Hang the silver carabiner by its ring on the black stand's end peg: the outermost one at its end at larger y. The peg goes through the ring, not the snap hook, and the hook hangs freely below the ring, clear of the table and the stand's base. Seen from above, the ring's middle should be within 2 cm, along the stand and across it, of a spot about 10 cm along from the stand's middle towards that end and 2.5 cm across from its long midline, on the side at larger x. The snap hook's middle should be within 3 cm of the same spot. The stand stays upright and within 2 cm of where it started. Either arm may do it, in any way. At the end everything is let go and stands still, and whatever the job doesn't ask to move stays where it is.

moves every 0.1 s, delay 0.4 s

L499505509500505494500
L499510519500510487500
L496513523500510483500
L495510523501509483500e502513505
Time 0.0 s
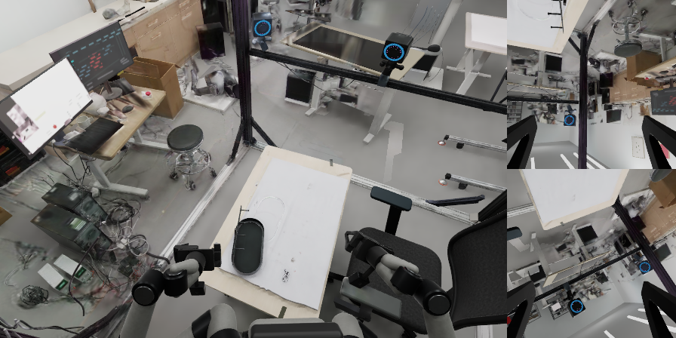C549 R576696346487560579414453522089e612721249 L451696342498564577400500497090e413717259

L497512525500509482495e501510508
L498514527498508482495
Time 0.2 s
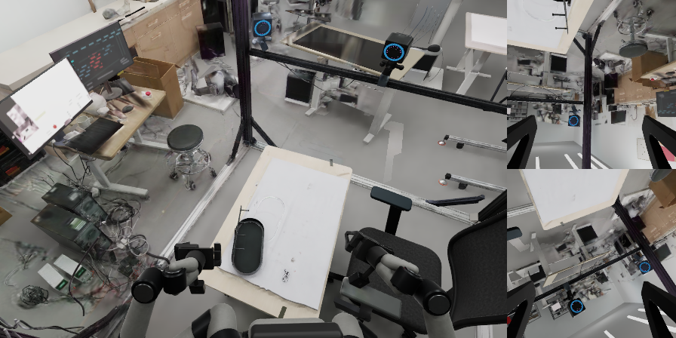C549 R576696346487560579414453522089e612721249 L452699345505564576400505503090e413718259

L502514529498508483500
L505510530499507484500
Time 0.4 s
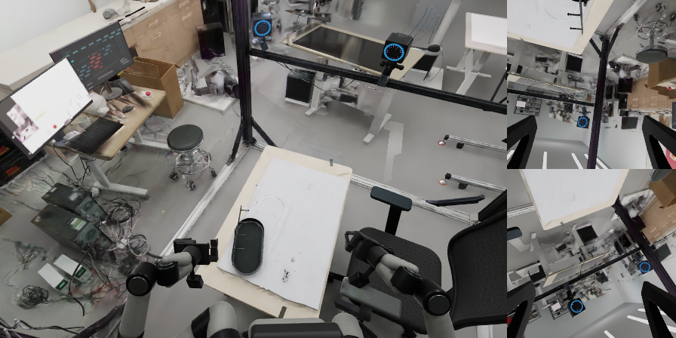C549 R576696346487560579414453522089e612721249 L451702350518563576402516510090e413721261

L504505521500504489500
L506504521500503490500
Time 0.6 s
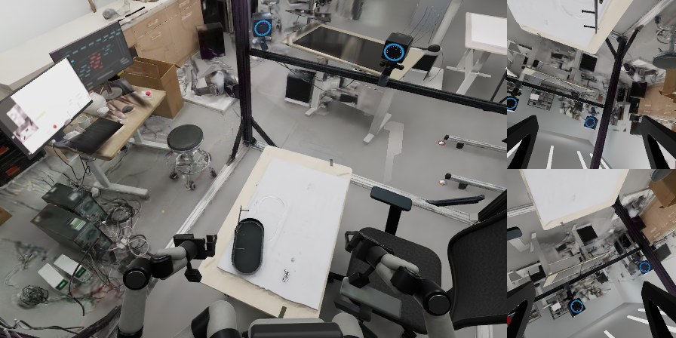C549 R576696346487560579414453522089e612721249 L450705355531561573405528516086e413723263

L510508527499504489500
L511513530498504488500
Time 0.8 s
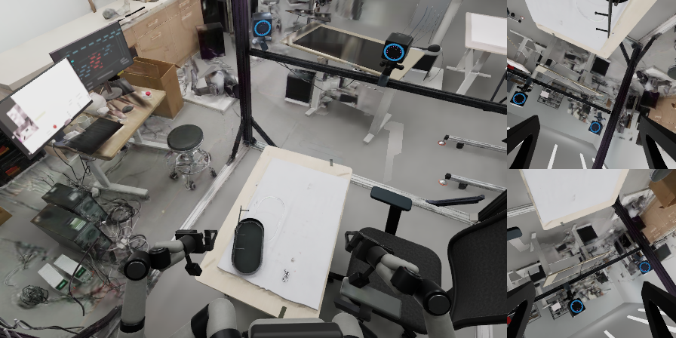C549 R576696346487560579414453522089e612721249 L451709361541559570410539521084e414725267

L512509528500504489493
L516509528500503490493e503501517
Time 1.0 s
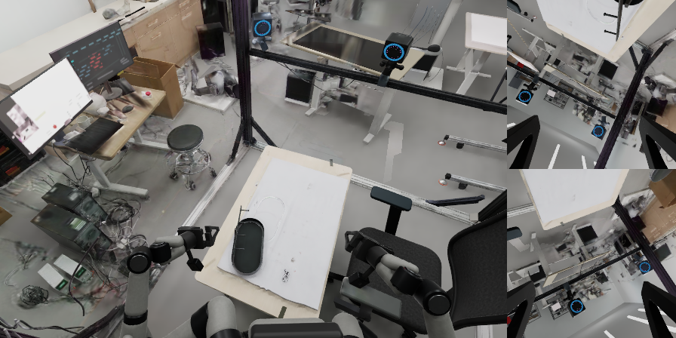C549 R576696346487560579414453522089e612721249 L452712365547556568414545523084e414727270

L517511528500503491500e502499517
L509506517500502495500
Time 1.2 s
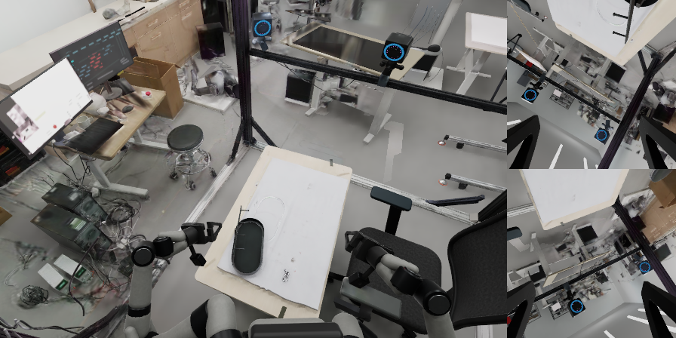C549 R576696346487560579414453522089e612721249 L454715371553554565418551525084e415728275

L512505516500501497500
L519508520500502497500
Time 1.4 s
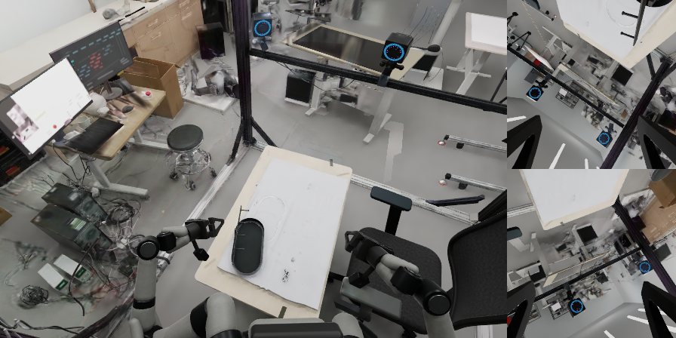C549 R576696346487560579414453522089e612721249 L457718376559551563422557527079e416729279

L525514522499504496500
L513505515500502497500
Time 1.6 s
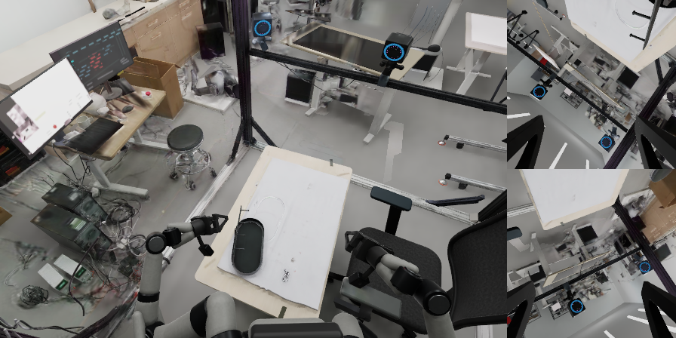C549 R576696346487560579414453522089e612721249 L460722381562549561425561528077e416729281

L516503513500501499495
L523509515499502501495
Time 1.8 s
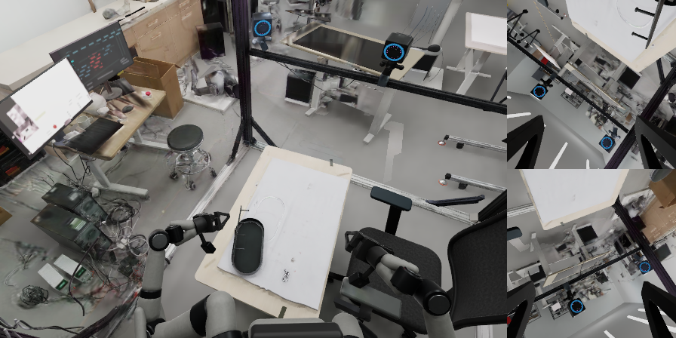C549 R576696346487560579414453522089e612721249 L463723384563548560426561529077e416729284

L530516515498503502500
L516507511
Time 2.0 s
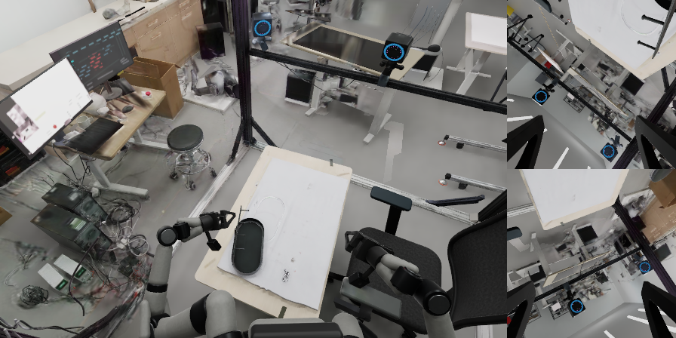C549 R576696346487560579414453522089e612721249 L467727388566548558428563529077e418730288

L517506510500500502500
L524513511499501504500
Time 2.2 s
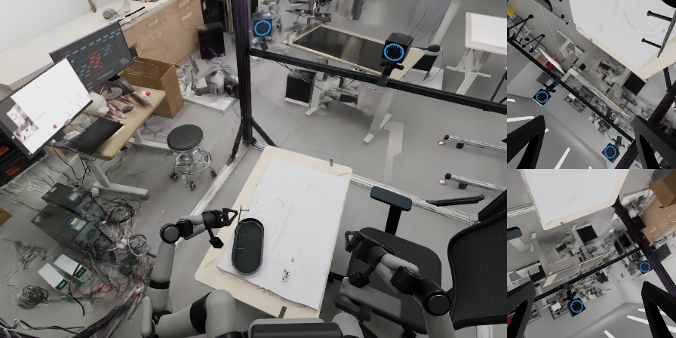C549 R576696346487560579414453522089e612721249 L471728390566549557428562531074e419729291

L533518509498503505500
L518508507499501503500
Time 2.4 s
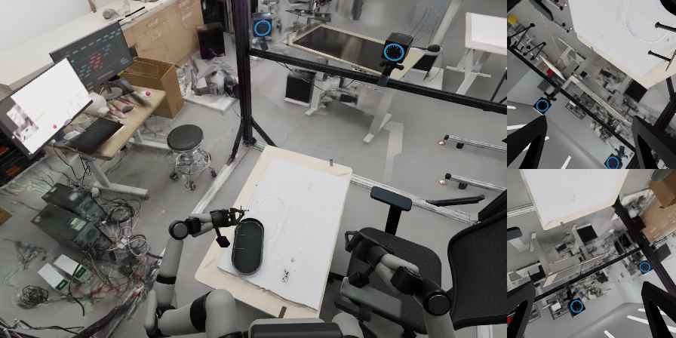C549 R576696346487560579414453522089e612721249 L476732392567551554428562531072e421730294

L517506506500501504494
L524513506499502506494
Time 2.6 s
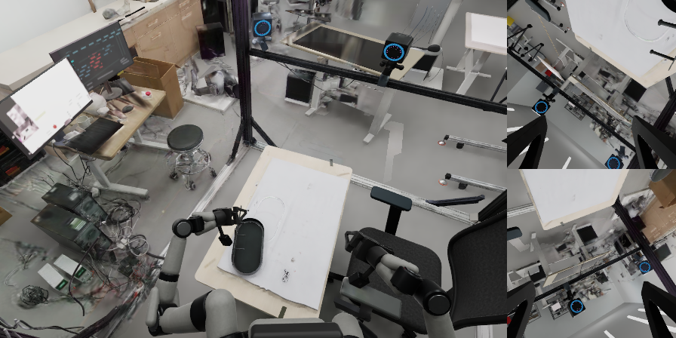C549 R576696346487560579414453522089e612721249 L479733394566553554426560531072e422730296

L534519504498504506500
L520510504499502503500
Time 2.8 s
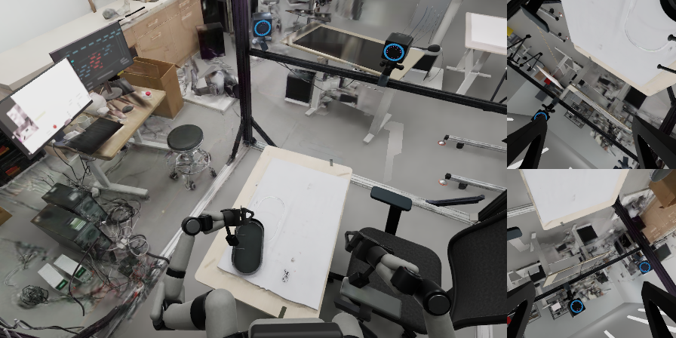C549 R576696346487560579414453522089e612721249 L485738395565556551425558532072e424730299

L518510503500502505500
L523517501500503508500
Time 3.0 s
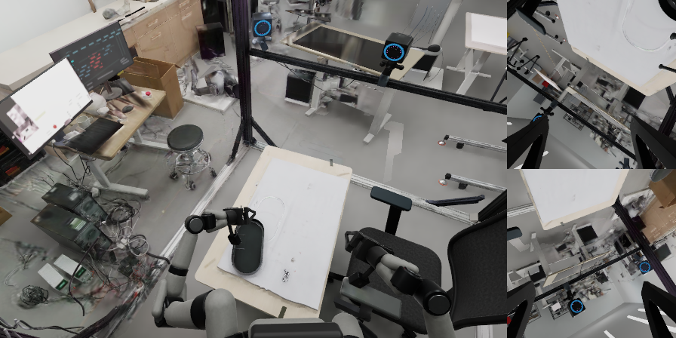C549 R576696346487560579414453522089e612721249 L488739396563559551423555533068e425730301

L533522497498506508500
L520512499499503504500
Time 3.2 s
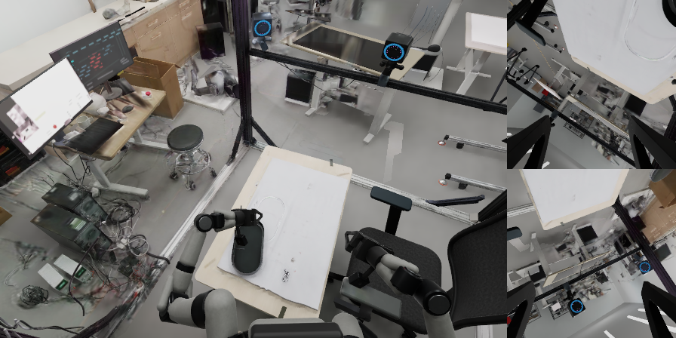C549 R576696346487560579414453522089e612721249 L495743397562562548422553534066e428731304

L517511499500503506494
L522518497500505509494
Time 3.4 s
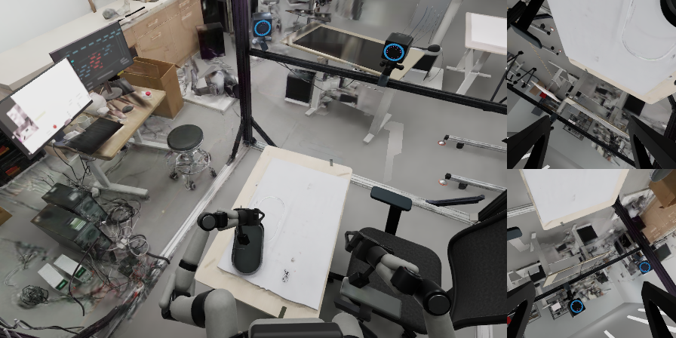C549 R576696346487560579414453522089e612721249 L497745398560565548420549535066e430731306

L531523492498508510500
L527524491498508510500
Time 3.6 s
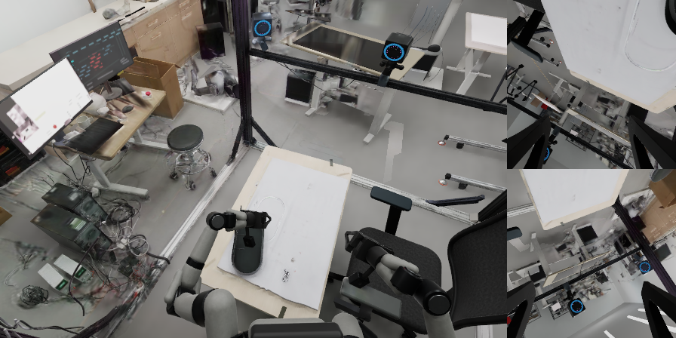C549 R576696346487560579414453522089e612721249 L504750396559568544419546537066e433731309

L523524491499508510500
L521520492499507509500
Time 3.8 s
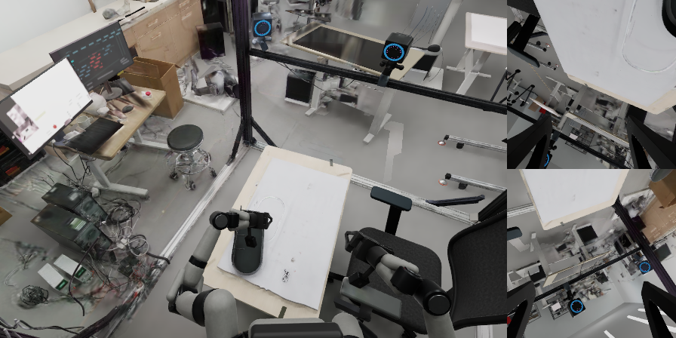C549 R576696346487560579414453522089e612721249 L506753397555571543417541539061e435731310

L520522488498508509495
L518524487499509510495e510490511
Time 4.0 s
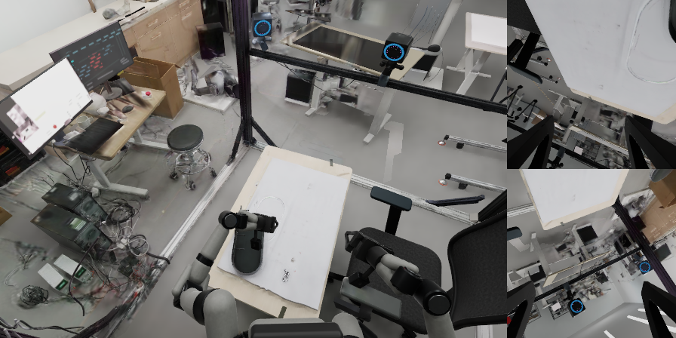C549 R576696346487560579414453522089e612721249 L512758395552576538417536543060e438731313

L516521487499508508500e507489510
L513520486499508508500
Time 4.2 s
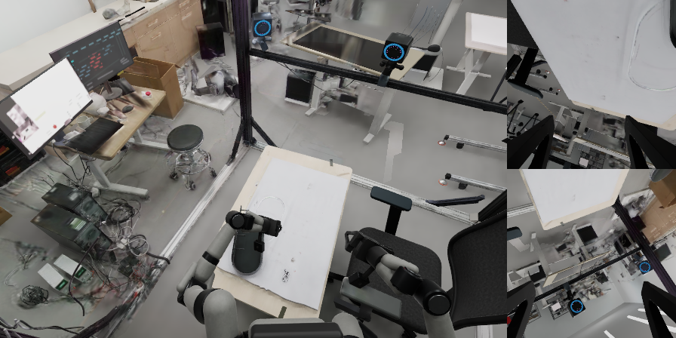C549 R576696346487560579414453522089e612721249 L516763393549580535417530547060e441731316

L512521486499509509500
L514520483498509508500
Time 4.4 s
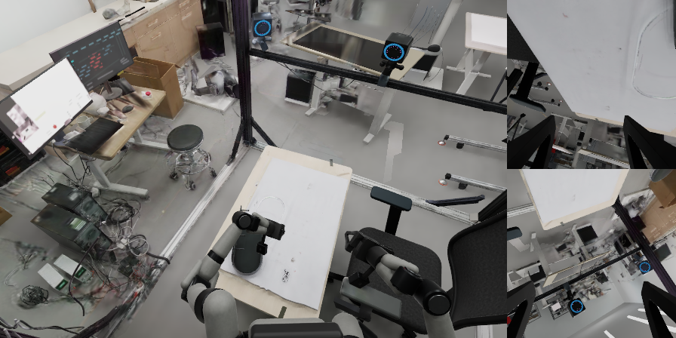C549 R576696346487560579414453522089e612721249 L519769390544584531418524551056e444730317

L513521481498510507500e509490509
L509524479498511509500e509487509
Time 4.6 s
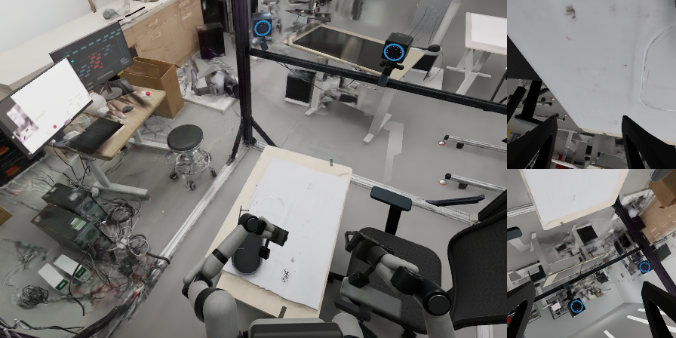C549 R576696346487560579414453522089e612721249 L522774387540587527419519556055e445729319

L506518485498508508500
L505516485499508508500
